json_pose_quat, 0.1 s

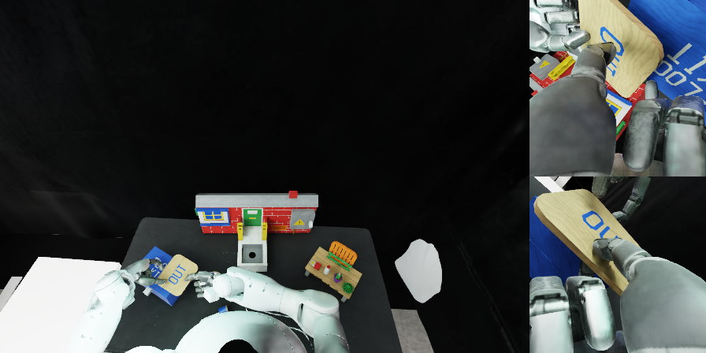R 371 257 125, -8 100 1, -8 -1 100, 5, tips -45 -85 193, -44 -97 192, -26 -72 102, -8 -80 92, 10 -88 83. L 370 346 149, 8 -53 -84, 82 52 -25, 52, tips -50 67 196, -50 131 196, -23 77 100, -6 82 91, 13 89 80. Camera -47 -36 1183, 68 -1 -73, 2 -100 3
{"right": {"position": [0.371, 0.257, 0.125], "rotation": [0.001, -0.054, 0.702, 0.710], "gripper": 0.005, "thumb": [-0.045, -0.085, 0.193], "index": [-0.044, -0.097, 0.192], "middle": [-0.026, -0.072, 0.102], "ring": [-0.008, -0.080, 0.092], "little": [0.010, -0.088, 0.083]}, "left": {"position": [0.370, 0.346, 0.149], "rotation": [0.162, 0.436, 0.855, -0.228], "gripper": 0.052, "thumb": [-0.050, 0.067, 0.196], "index": [-0.050, 0.131, 0.196], "middle": [-0.023, 0.077, 0.100], "ring": [-0.006, 0.082, 0.091], "little": [0.013, 0.089, 0.080]}}

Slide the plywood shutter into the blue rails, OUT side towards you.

{"right": {"position": [0.389, 0.231, 0.144], "rotation": [0.120, -0.098, 0.673, 0.723], "gripper": 0.000, "index": [-0.044, -0.096, 0.192]}, "left": {"position": [0.418, 0.343, 0.185], "rotation": [0.113, 0.439, 0.825, -0.338], "gripper": 0.028, "thumb": [-0.044, 0.079, 0.193], "index": [-0.044, 0.116, 0.193], "ring": [-0.006, 0.082, 0.090]}}
